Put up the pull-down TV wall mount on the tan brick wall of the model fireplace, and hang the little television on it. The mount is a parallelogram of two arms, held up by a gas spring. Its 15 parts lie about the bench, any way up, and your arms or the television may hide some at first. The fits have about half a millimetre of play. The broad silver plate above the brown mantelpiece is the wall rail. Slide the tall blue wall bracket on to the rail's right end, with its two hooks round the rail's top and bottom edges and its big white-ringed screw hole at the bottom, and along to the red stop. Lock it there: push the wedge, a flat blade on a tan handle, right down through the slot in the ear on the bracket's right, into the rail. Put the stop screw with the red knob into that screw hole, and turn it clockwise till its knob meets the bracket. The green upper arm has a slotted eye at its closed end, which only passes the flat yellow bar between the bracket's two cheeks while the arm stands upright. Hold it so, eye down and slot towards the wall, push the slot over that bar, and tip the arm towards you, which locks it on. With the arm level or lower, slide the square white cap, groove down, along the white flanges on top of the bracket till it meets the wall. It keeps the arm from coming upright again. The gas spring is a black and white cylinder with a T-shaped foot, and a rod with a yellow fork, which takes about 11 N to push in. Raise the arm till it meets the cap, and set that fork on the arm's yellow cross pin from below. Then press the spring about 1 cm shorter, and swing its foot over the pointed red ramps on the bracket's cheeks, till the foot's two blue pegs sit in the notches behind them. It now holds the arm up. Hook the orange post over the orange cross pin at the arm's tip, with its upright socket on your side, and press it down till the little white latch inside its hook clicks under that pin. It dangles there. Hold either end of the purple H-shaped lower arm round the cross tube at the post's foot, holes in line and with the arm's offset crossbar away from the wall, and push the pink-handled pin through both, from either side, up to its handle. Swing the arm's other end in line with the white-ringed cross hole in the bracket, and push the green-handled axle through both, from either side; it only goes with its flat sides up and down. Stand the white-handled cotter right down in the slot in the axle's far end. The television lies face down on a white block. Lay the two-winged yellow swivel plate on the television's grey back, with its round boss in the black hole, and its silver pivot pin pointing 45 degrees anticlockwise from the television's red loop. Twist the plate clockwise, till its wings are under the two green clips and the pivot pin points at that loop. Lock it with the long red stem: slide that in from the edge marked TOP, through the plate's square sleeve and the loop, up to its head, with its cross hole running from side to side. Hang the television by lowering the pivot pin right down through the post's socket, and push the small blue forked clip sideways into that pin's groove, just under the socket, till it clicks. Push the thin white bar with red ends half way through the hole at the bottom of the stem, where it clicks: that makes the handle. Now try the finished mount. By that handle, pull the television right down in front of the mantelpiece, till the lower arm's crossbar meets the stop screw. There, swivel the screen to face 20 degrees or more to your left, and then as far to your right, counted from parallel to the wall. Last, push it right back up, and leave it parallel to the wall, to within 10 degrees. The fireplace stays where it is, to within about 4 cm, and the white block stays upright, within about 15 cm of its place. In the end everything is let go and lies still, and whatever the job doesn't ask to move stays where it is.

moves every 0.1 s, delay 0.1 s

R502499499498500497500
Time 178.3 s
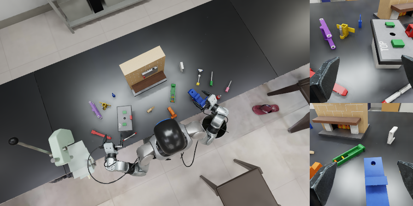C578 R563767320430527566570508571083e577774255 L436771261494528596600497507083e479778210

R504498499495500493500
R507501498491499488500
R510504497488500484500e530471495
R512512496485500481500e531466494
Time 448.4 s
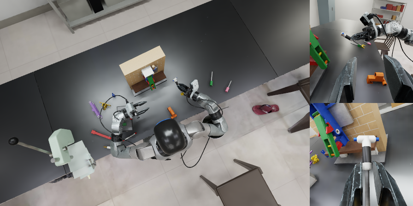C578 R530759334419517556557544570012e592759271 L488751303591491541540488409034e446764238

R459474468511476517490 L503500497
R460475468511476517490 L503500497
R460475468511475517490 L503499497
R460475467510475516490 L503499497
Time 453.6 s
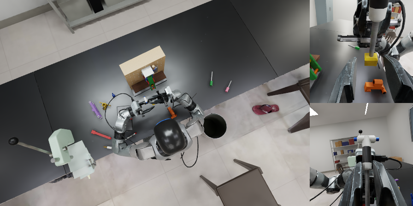C578 R491733303413458474464516592013e565773293 L496750305591490540538486409034e448766243

L506499502
L504499501
L502500500500501500474
L501500500500501500474
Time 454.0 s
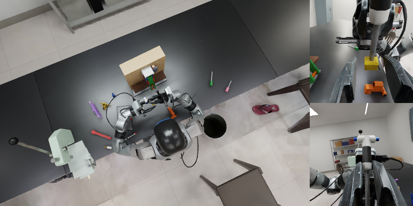C578 R491733303413458474464516592013e565773293 L497750305591490540538486409028e448767244

L501500500500501500486
L500500501500500500492
L500500501500500500492
L500500501500500500492
L500500501
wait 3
R500500500
hold
R500500500500500500514
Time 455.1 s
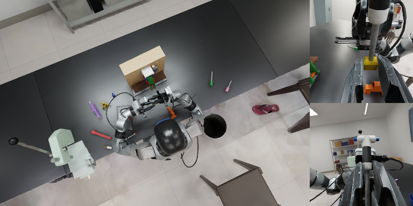C578 R491733303413458474464517592012e565773293 L498750305592490539537486408017e448767244

R500500500500500500512
R500500500500500500509
hold
hold
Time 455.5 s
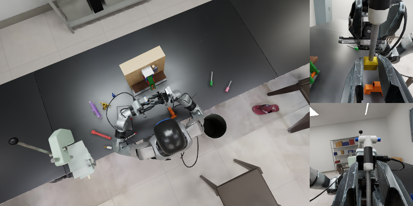C578 R491733303413458473464516592023e566773292 L498750305592490539537486408017e448767244

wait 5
R507504503
R515507505
R520509506504501500500
R520508507508502502500
R513504507517503503500
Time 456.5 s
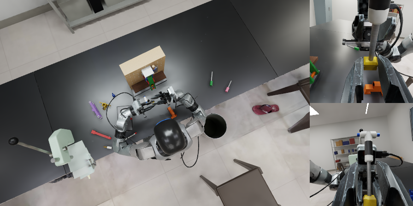C578 R496736304414458472463515592023e568773291 L498750305592490539537486408017e448767244

R506502507523504503500
R502501506528504503500
R501501506530505503500
R501501506532505503506
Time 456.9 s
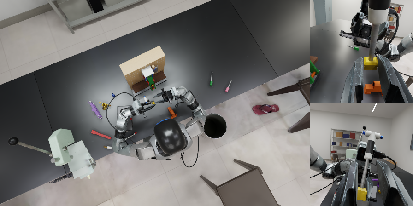C578 R498736305415463464465488593023e568772293 L498750305592490539537486408017e448767244

R501501506532505503506
R501502506531505504500 L501499498497502499490
R501502506531505504500 L501499497493504499490
R501501506531505504500 L501498495487508497490
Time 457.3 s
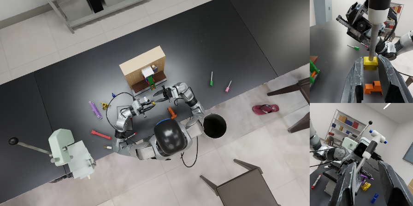C578 R498736306415474455471453583028e565770297 L498750305592491538537485408017e448766244

R501501506532505503500 L501498494482510495490
R501501506531505503500e500487513 L502499491477513493490
R501501506531505504500e501486513 L502499490473515493490
R501502506531504504500 L502499490473515493490
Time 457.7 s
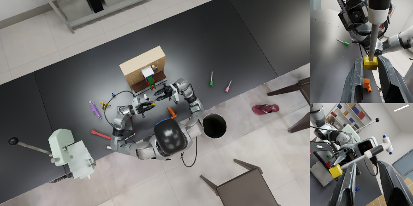C578 R499736307413487452477424561028e563767301 L498749303596494529525465410017e446762248

R500501505531503504500 L502499490473515493490
R501501506531504503500 L501499490475513493490
R501500507531505504500e503484511 L501498491477512493490
R501500507531505504500e506482510 L501498492481510494490
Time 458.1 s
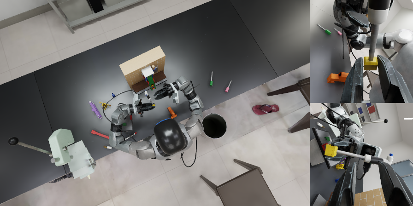C578 R499736308412501452483406530028e562763305 L498749300599494515508439421017e445758253

R500501506531504503500 L501498493484509495490
R500500505531503504500 L501498494487508496490
R501500507531504504500 L501497495489507496490
R502499508530505504500 L501497497492505496490
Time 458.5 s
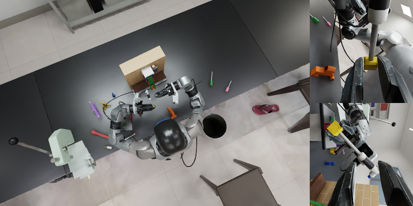C578 R499737309410514458488401493028e563758308 L498749298599492507499426433017e445756255

R501499508529505504500e502489505 L501497497495503497490
R501498507527504504500e503489505 L501497498497502498490
R501498506525503503500 L501497498
R500498505520503503500 L501497499
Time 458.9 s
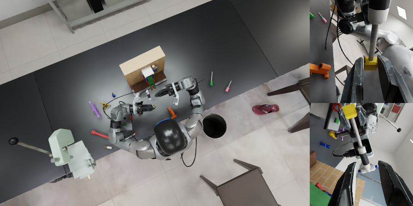C578 R499737311408522468492409460028e562755309 L499749298600491504496423437017e445755256

R501498506517503503500 L501497500e503504503
R501498504514503502500 L501497500e503504503
R501497504512502502500 L500497500
R500498504508502501500 L499499501
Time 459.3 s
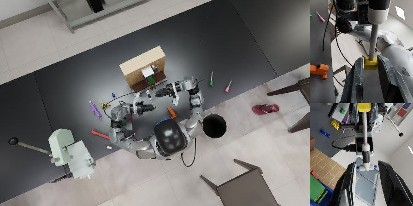C578 R499737312407525475493419442028e561755310 L499749297599490503495422437017e445756257

R500498504505502501500
R500499503
R501498502
R501499503
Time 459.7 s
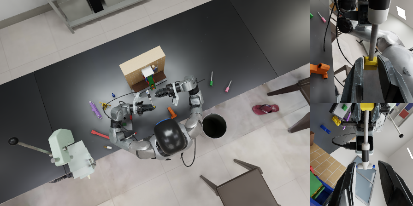C578 R499736312406526476494421439028e561755310 L499749298599491504495422437017e445756257

R501499503
R501499504
R501499504
R501499504
R501499504
R497500503
R493501501
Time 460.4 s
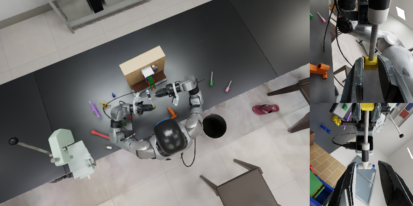C578 R499736312406526477494421439028e561755310 L499749298599490504495422438017e445756257

R491502500499501500500
R492502499
R494502499
R494502499
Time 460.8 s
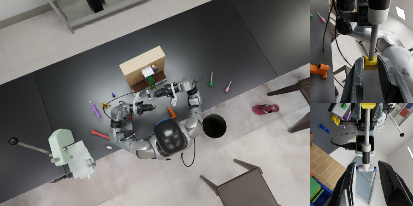C578 R497737312406525477494421439028e559756310 L499749298599490504495422438017e445756257

R494502499
R493502499
R493502499
R494502498
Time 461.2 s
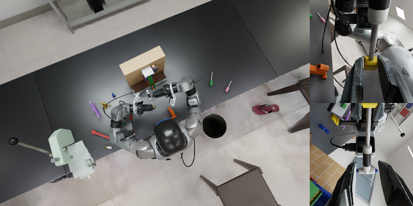C578 R495737312406525477494421440028e557757310 L499748298599490504494422438017e445756257

R494502498
R494502498
R494502499
R494502499
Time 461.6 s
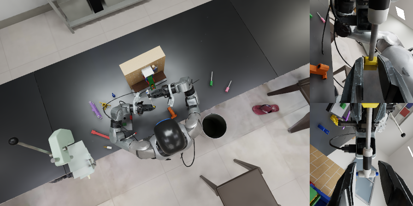C578 R493738311406525477493421440028e555757310 L499748298599490504494422438017e445756257

R493502498
R493502498e500499500
R494502498e500499501
R495502498
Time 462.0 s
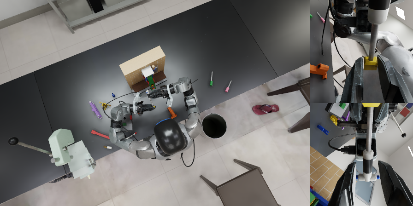C578 R491738311406525478493421439028e554758310 L499748298599490504494422438017e445756257

R496501498499500499477
R498500499499500499477
R498500499500500500489
R499501500500500499494
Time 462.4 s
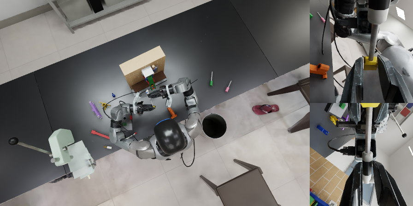C578 R490739311406525477493420440012e554758310 L499749298599490504495422438017e445756257

R499501500500500499494
R499501500500500499494
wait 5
L500501499
hold
L500501499500500500514
L500501499501500500512
